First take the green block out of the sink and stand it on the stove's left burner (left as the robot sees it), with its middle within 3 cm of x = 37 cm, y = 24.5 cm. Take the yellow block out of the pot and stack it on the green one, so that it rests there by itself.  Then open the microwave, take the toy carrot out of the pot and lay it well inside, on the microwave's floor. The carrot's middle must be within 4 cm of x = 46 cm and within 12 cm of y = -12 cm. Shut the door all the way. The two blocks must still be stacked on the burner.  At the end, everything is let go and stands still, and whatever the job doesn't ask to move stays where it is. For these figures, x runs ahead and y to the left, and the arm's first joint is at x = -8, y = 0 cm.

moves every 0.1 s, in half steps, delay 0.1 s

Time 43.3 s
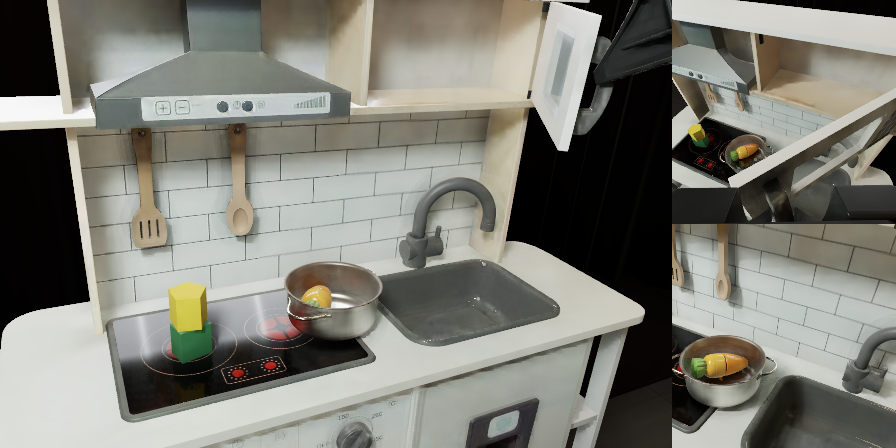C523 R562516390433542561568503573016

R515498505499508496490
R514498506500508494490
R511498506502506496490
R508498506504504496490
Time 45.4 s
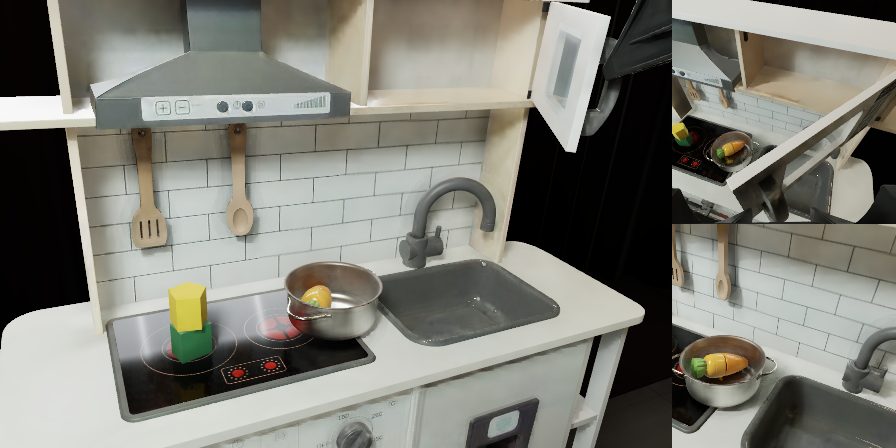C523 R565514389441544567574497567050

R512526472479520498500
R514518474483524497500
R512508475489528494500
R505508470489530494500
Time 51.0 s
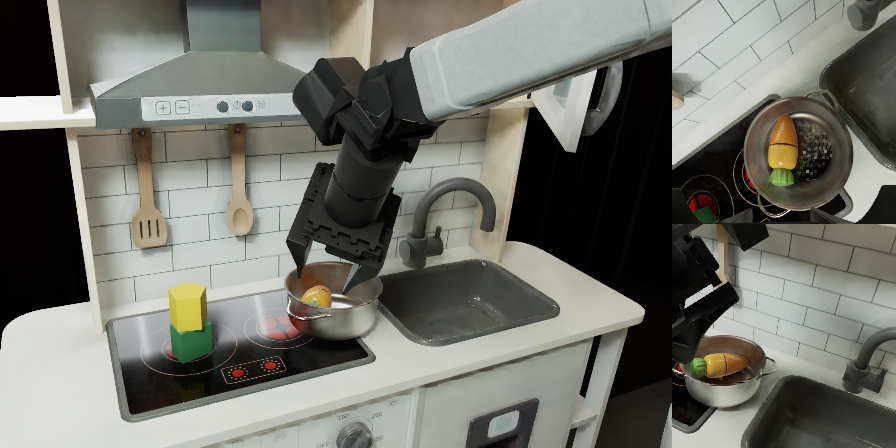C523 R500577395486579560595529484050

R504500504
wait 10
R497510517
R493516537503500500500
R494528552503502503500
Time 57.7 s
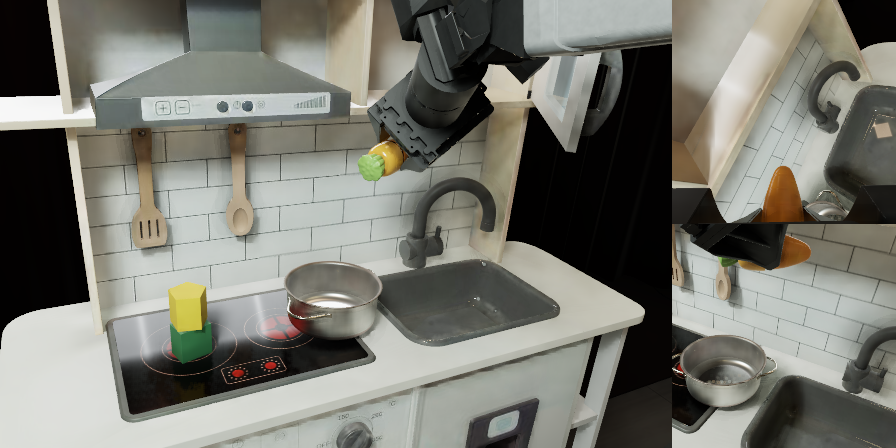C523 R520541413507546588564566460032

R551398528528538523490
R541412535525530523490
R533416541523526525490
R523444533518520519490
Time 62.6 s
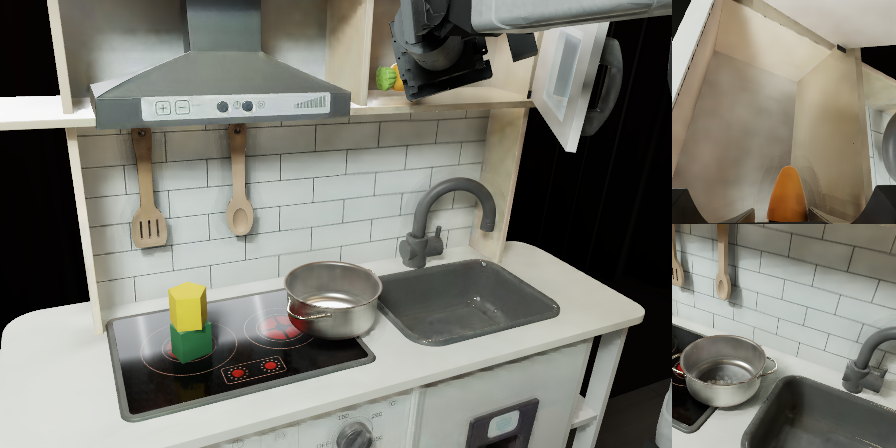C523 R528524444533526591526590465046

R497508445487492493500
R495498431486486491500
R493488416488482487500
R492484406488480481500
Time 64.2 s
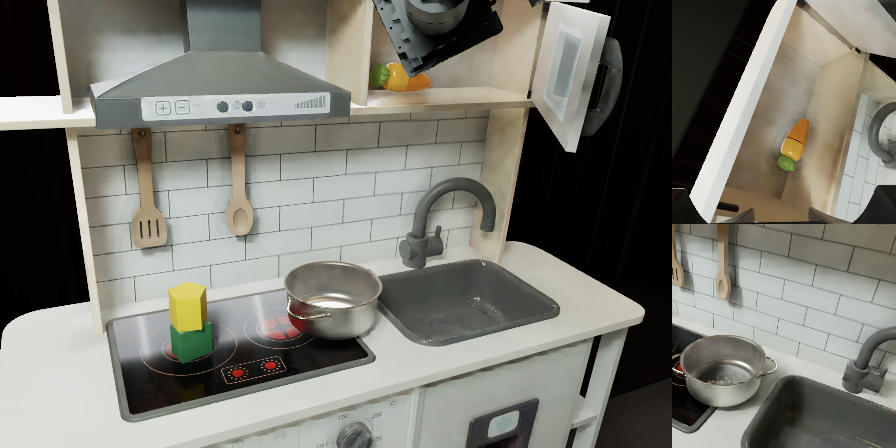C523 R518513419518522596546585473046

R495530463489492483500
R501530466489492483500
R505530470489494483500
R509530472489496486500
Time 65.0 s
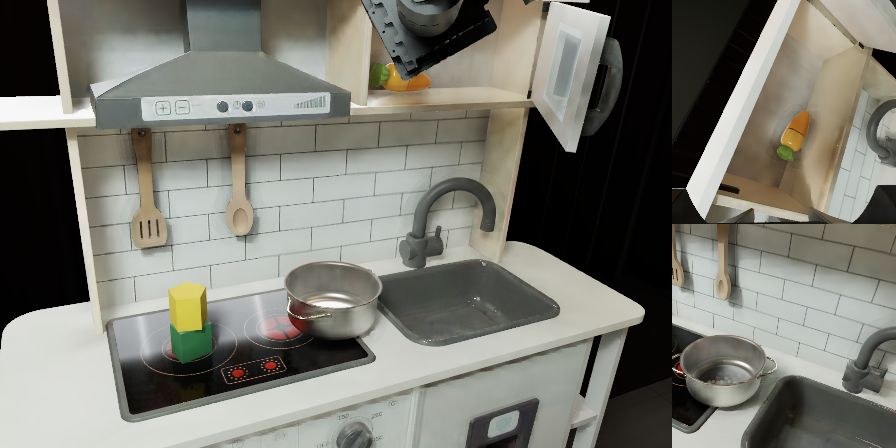C523 R516514416516522596550582473046

R506516486493498493500
R503510494
R500508497
hold
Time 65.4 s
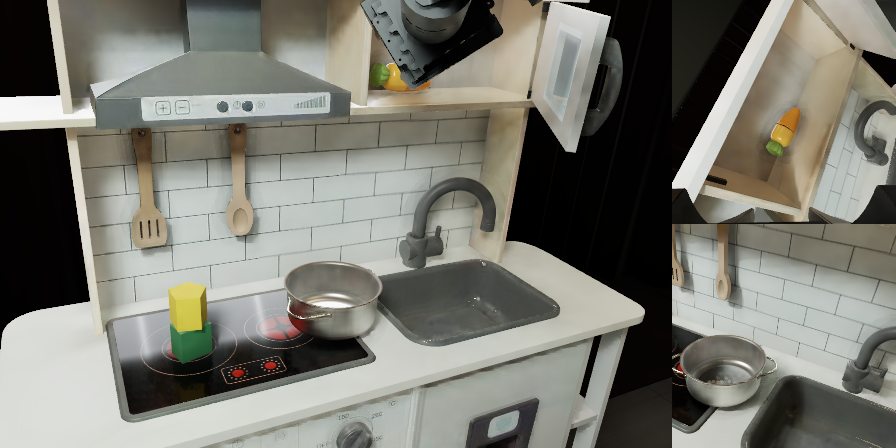C523 R517516414516525596554579471046

hold
hold
hold
R499496501
R499496501
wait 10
R503502486496488490527
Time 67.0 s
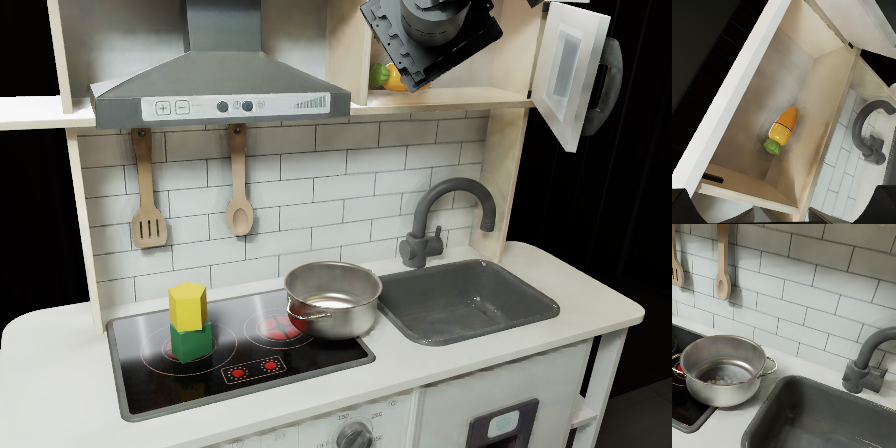C523 R517517413516525595554579470046

R507510472491476478527
R518512452487466468516
R527518439484462460500
R539524433483460453500
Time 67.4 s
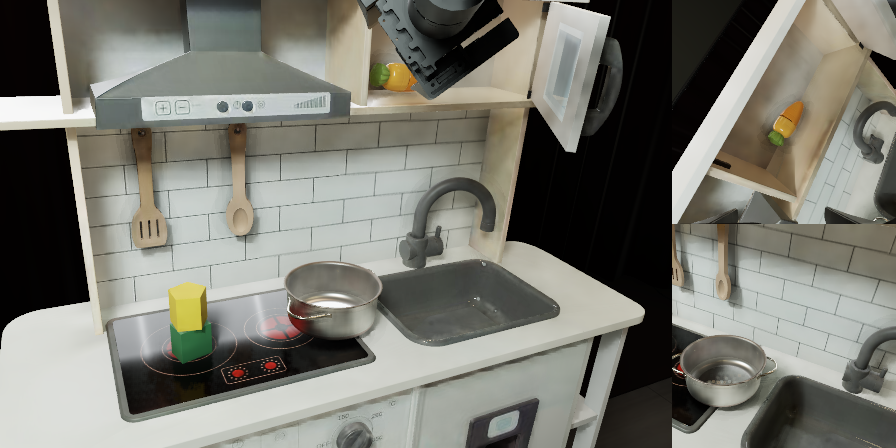C523 R518515409507526596562574475074

R545530431483458450500
R546534429482458449500
R543536429482458449500
R539530436486460453500
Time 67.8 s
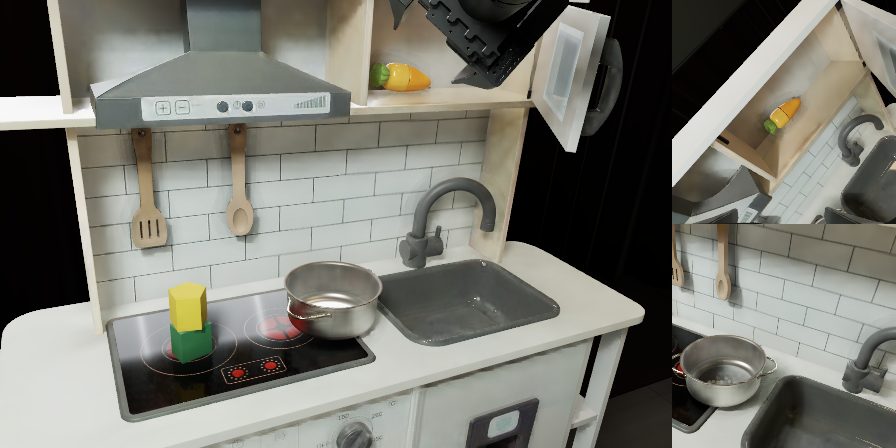C523 R525513399495528596578561486074

R536526442487462457500
R536518447490464463500
R534510449491466464500
R533510450493464466500
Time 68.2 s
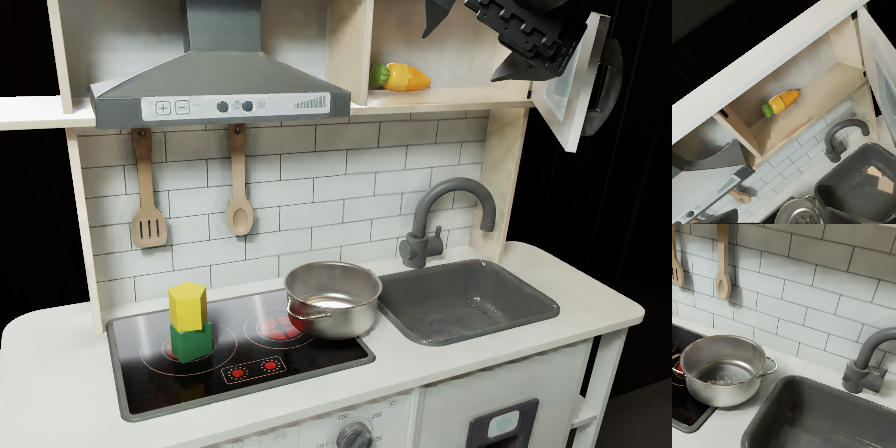C523 R531513390485532594589546498074

R531506451494464467500
R533506453495464469500
R531506454495462469500
R531506457494462470500
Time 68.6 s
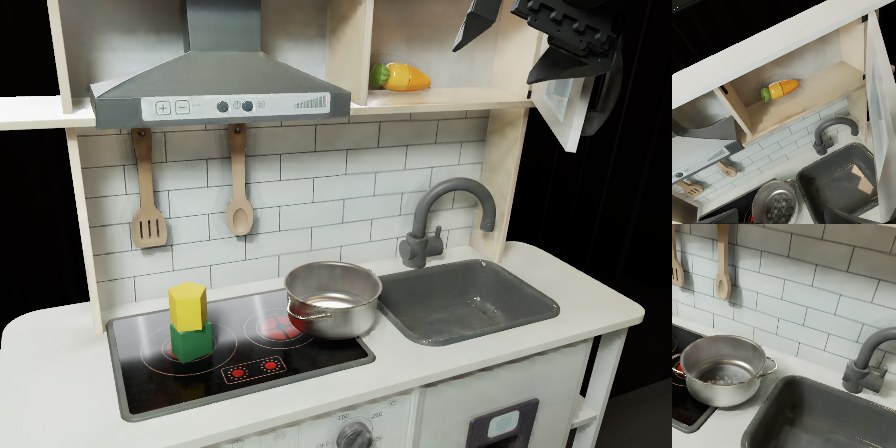C523 R537513384477536590594533510074

R531504460495464472500
R525508468494464473500
R522514474492466474500
R522514479492468477500
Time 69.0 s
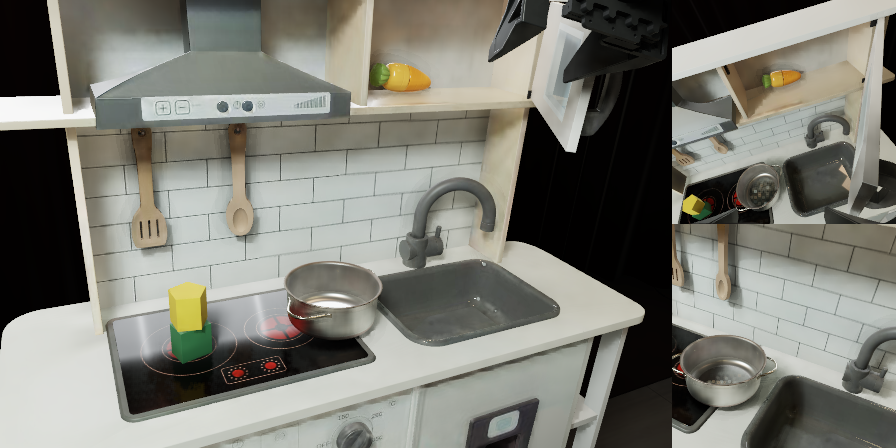C523 R543513380470540587595522522074

R523514484494468479500
R523512492494468479500
R523510495495468480500
R520508501495468480500
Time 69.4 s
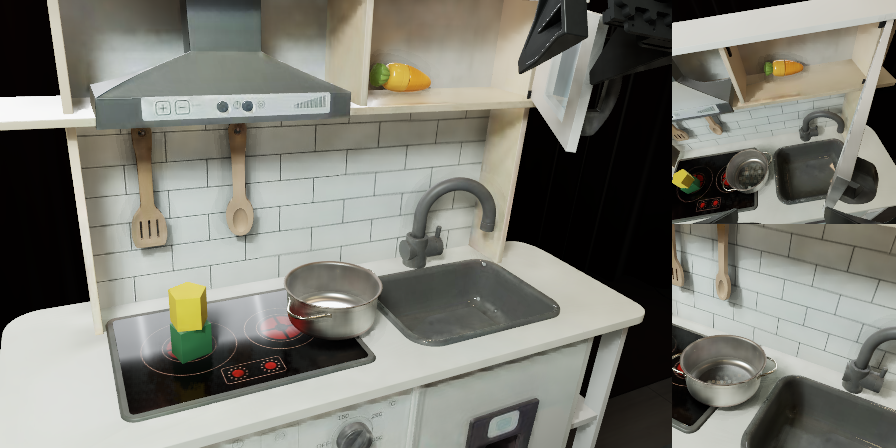C523 R548514379466545583594513532074

R521510508495466480500
R525508521495472480500
R530508532495476480500
R510502534499492487500
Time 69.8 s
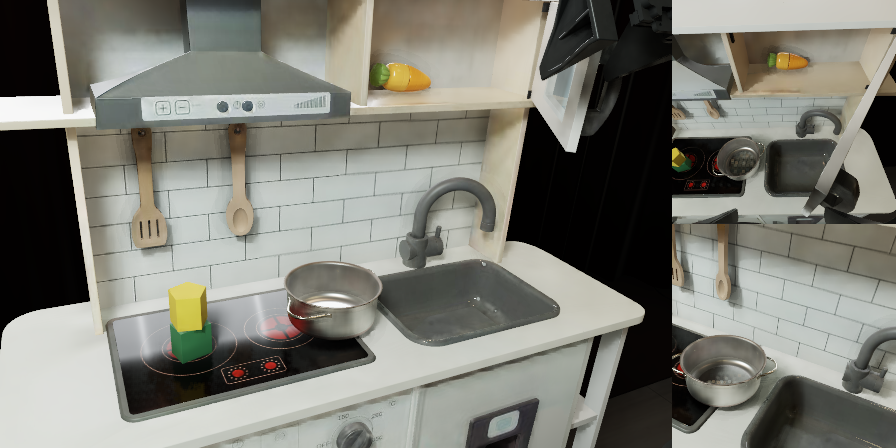C523 R553514382461550578590505542074

R489496535506506495500
R462496544508514500500
R444496558511520506500
R466496554511522506500
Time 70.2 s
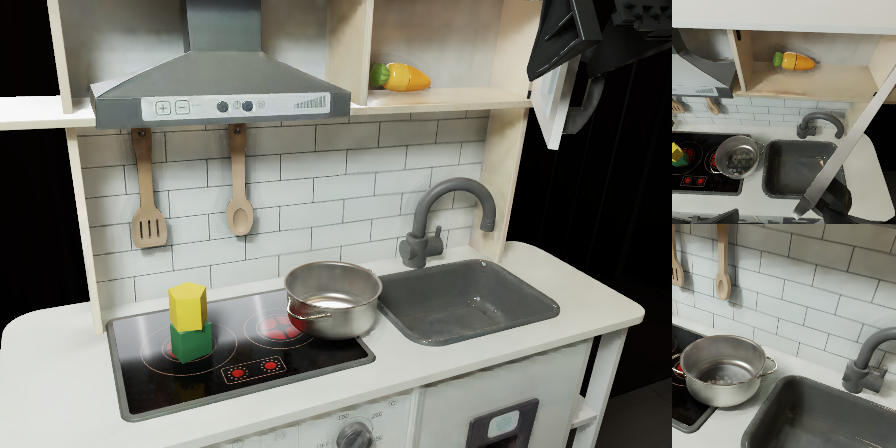C523 R548515384460551576589502546073

R469494557511526509500
R461490558511526509500
R450490561513522507500
R441480566515520510500
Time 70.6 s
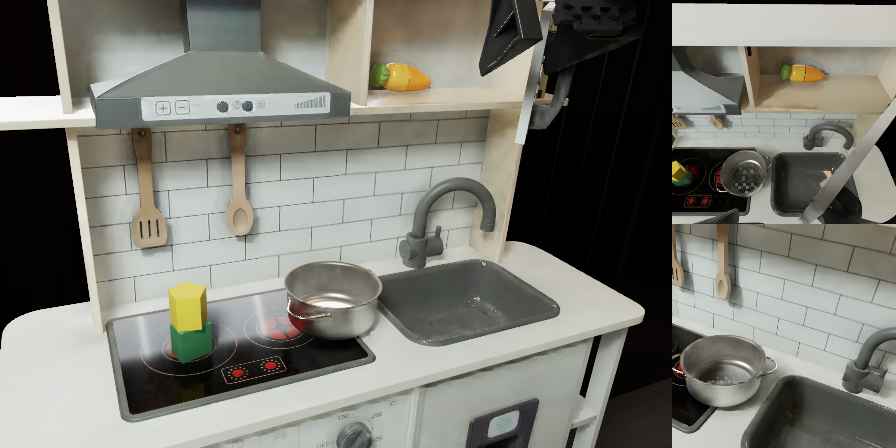C523 R539514388462547579591502542073

R440472568518518513500
R436462569521518513500
R453464558519516512500
R450466561518514513500
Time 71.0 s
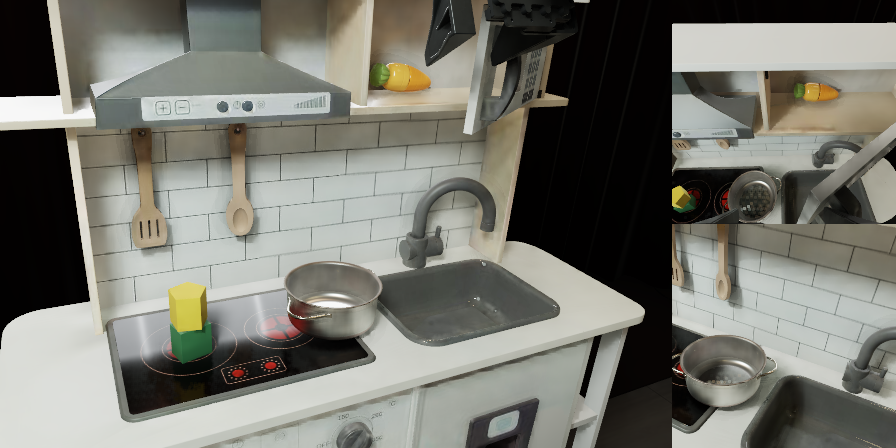C523 R529513394463543583592503539073

R446466565517514512500
R437470567517512512500
R431472576517510512500
R433474577517510512500
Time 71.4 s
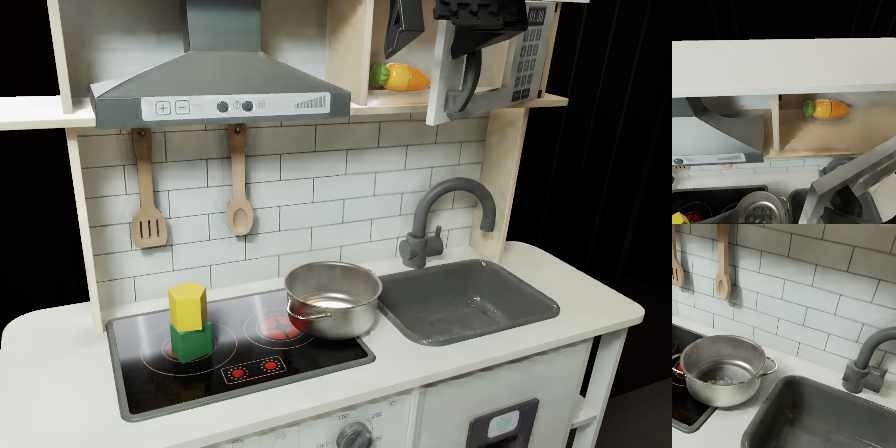C523 R520513400465539585593502537073

R446474568514510512500
R447476569514510512500
R450478569512510510500
R460478560512508510500
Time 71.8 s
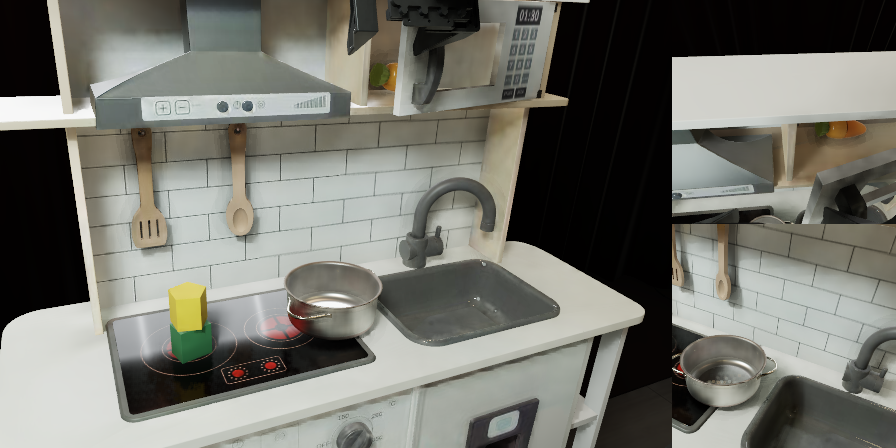C523 R512513409467536587594503535073

R464486556510506507500
R469492549508506506500
R472492546505506506500
R473498544504506504500
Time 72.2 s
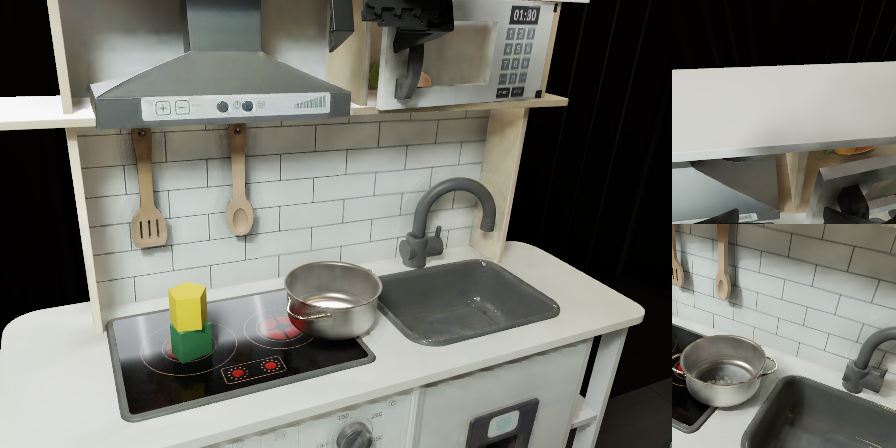C523 R507514415468534588594502533073

R476500539504506504500
R479500536504506504500
R482498531503506503500
R485498531503506503500
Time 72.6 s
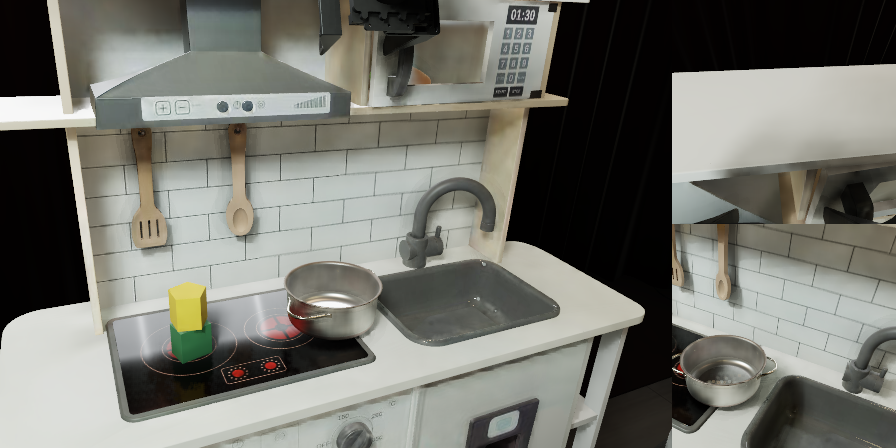C523 R505515418469534589595502532073

R486498532503506503500
R488500528503504503500
R486500529503504503500
R488500531501504504500
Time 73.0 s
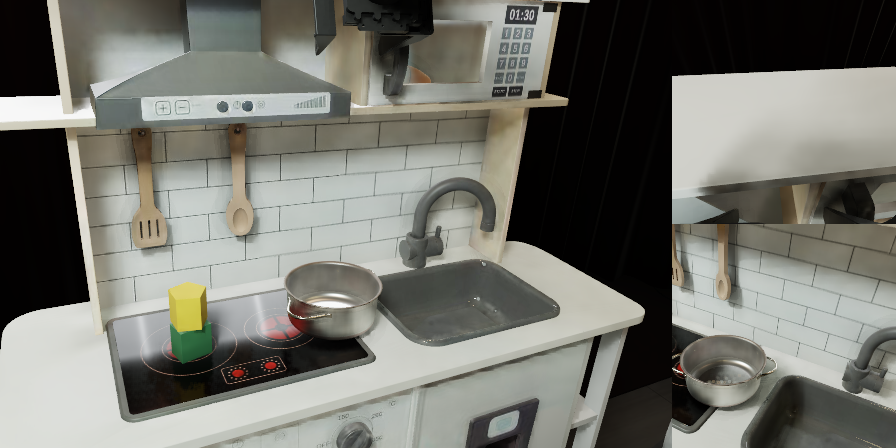C523 R504515420470534589595502531073

R488498531503504506500
R489498527503504506500
R489498527504502504500
R489498527
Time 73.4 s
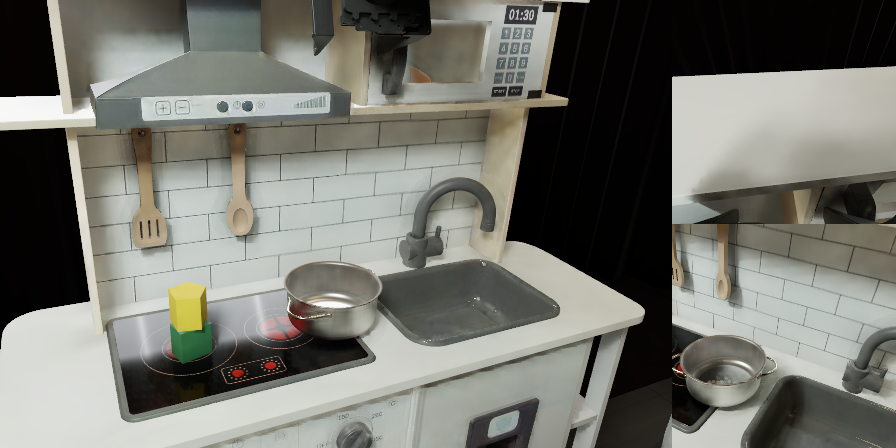C523 R504515421470535589595502531073

R489498527
R489498527
R488498525
R488498525
R487498524
R487498524
R487498524
R488498525
R501506499501504501500
R514512471499504499500
R527520447496506496500
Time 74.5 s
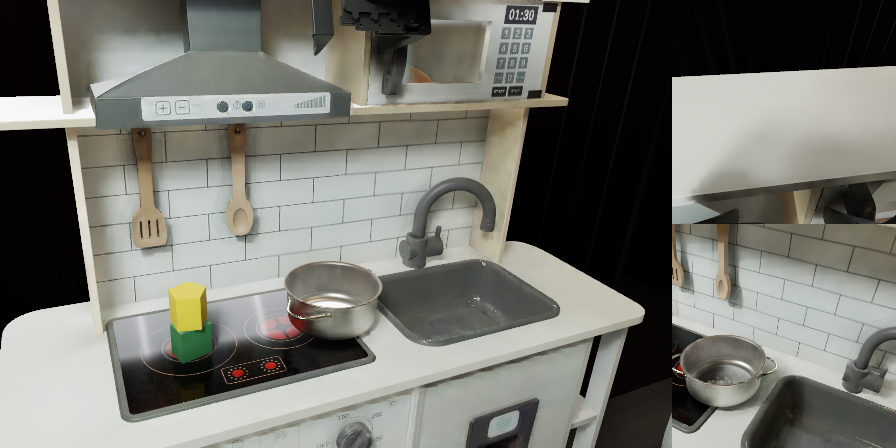C523 R504515421471535589595502531073

R528516449496506496500
R527496439499506499500
R529492434500506500500
R529502429497506500500
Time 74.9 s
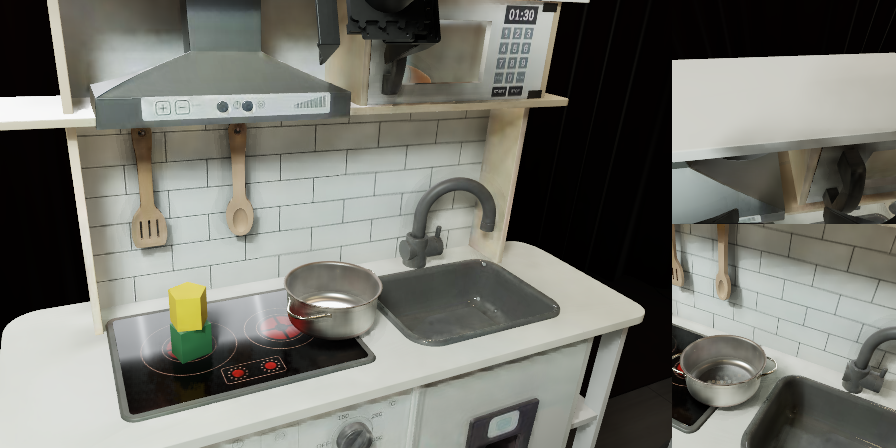C523 R506516414472535589595501530073

R527508439496506498500
R519498438499504501500
R511490430500500503500
R509496442
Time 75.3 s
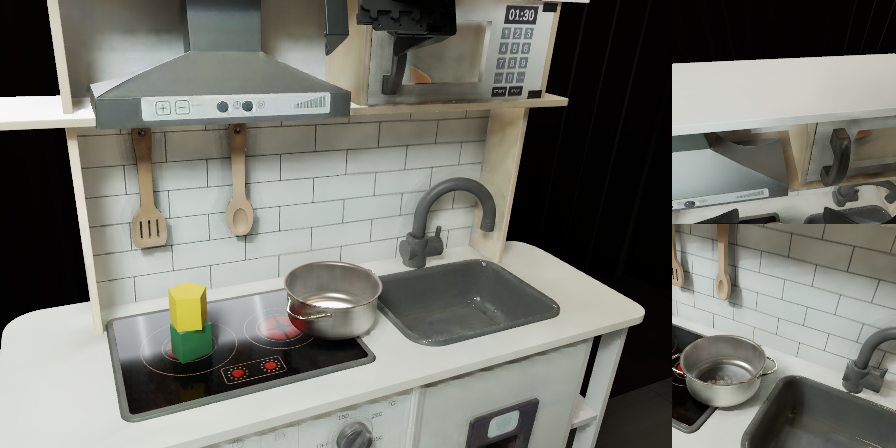C523 R507513405470532590595503530073

R514500465
R520514486494506497500
R516526493493506496500
R516526493492506494500
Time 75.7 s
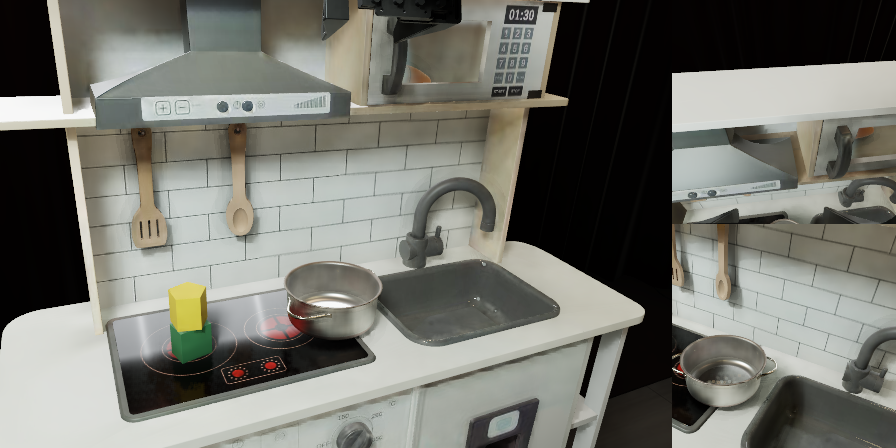C523 R506509400468529590594504532073

R516526493492506494500
R513520493493504496500
R510512496
R507506496
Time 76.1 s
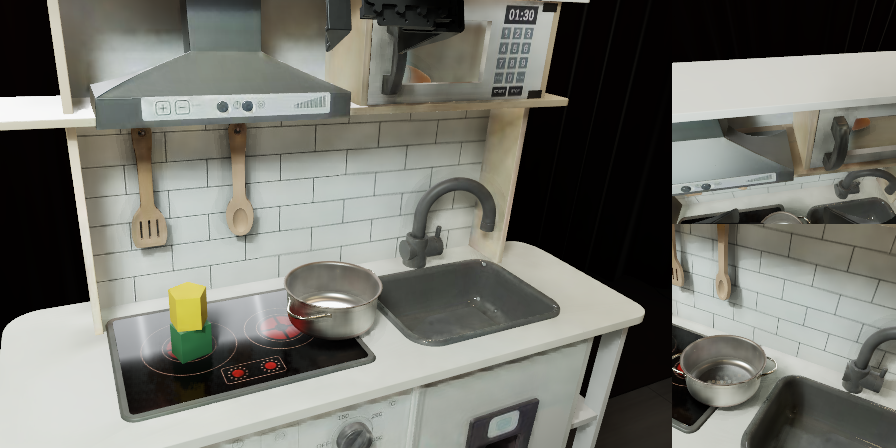C523 R507512399470532590595503530073

R504498496
R501496499
R500496500
hold
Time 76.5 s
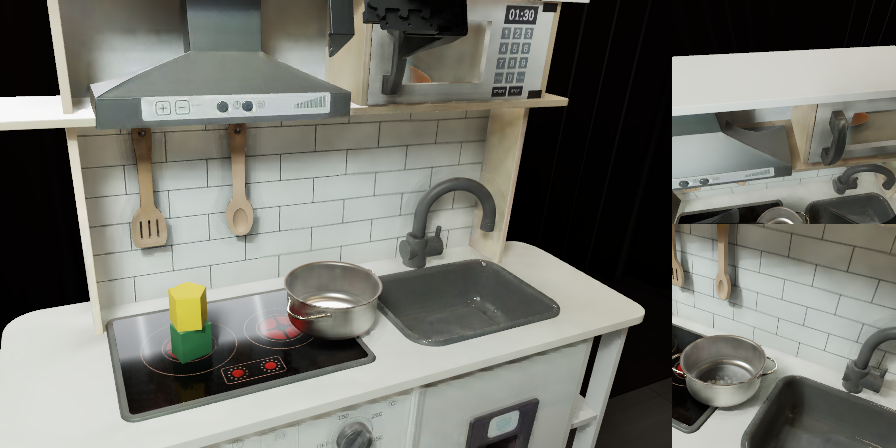C523 R508513398471533590595503530073

hold
hold
hold
hold
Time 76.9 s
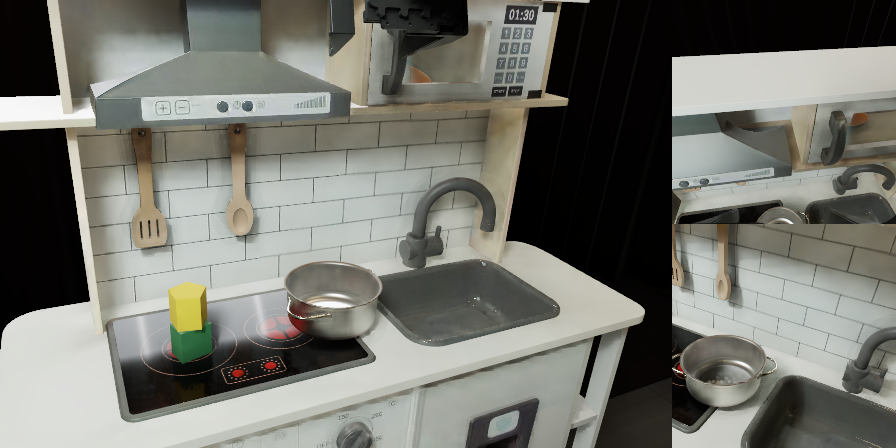C523 R508513398471533590595503530073

hold
hold
hold
hold
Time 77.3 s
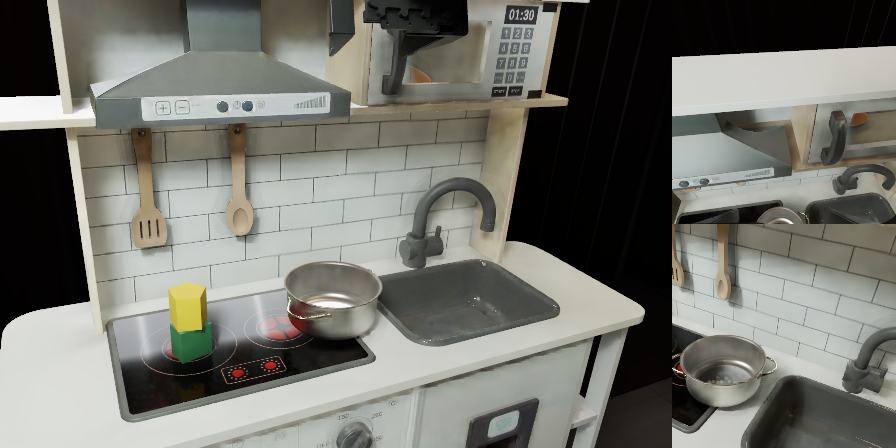C523 R508513398471533590595503530073

hold
hold
hold
hold
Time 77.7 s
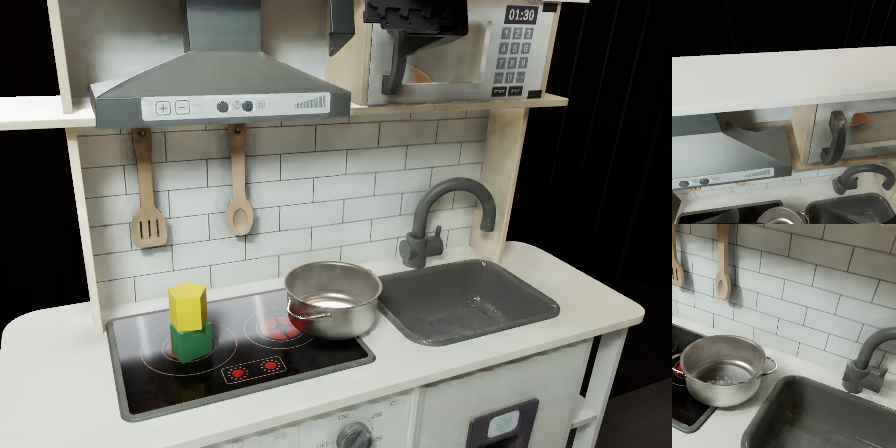C523 R508513398471533590595503530073

done
